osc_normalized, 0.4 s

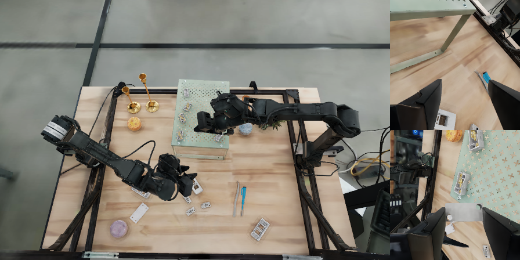R 57 -1 227, 2 77 -64, 20 -63 -75, 35. L -82 36 153, 37 -77 -52, -62 -62 48, 46. Camera -310 10 1022, 42 1 -91, 1 -100 -1

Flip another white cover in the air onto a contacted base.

[0.137, 0.031, -0.020, -0.089, -0.315, 0.124, 1.00, -0.077, 0.016, -0.109, 0.261, 0.066, -0.100, -0.18]
